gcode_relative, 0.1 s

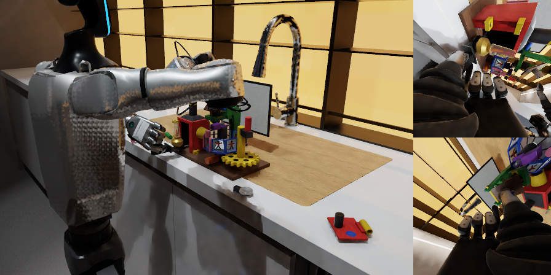R 335 -13 212, 69 0 -73, -52 -70 -49, 25, tips -6 -76 142, -4 -116 143, 3 -82 91, 19 -84 92, 32 -91 85. L 258 102 35, 71 -9 -70, -11 -99 2, 14, tips -1 88 136, -1 117 138, 6 89 85, 19 95 85, 32 100 78. Camera -221 -670 378, 60 73 -33, 77 -64 0

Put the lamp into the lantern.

T1 G91 G1 X0.0 Y0.0 Z0.0 A0.0 B0.0 C0.0 S27.7
T2 G91 G1 X1.7 Y-1.0 Z-0.4 A0.8 B-0.2 C1.8 S0.0
